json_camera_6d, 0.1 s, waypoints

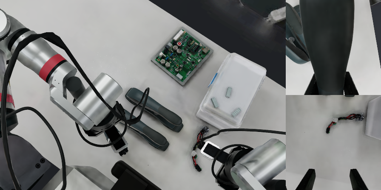R 251 219 862, 0 27 96, 57 -79 22, 59. L -111 81 879, -1 27 96, -84 52 -16, 35. Camera 1090, 0 -27 -96
{"right": {"position": [0.251, 0.219, 0.862], "rotation": [-0.820, -0.553, 0.150, 0.573, -0.790, 0.219], "gripper": 0.059}, "left": {"position": [-0.111, 0.081, 0.879], "rotation": [0.539, 0.813, -0.220, -0.842, 0.516, -0.157], "gripper": 0.035}}

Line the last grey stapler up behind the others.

{"right": {"position": [0.250, 0.219, 0.862], "rotation": [-0.820, -0.551, 0.155, 0.572, -0.790, 0.219], "gripper": 0.060}, "left": {"position": [-0.065, 0.121, 0.869], "rotation": [0.720, 0.668, -0.188, -0.694, 0.694, -0.193], "gripper": 0.000}}
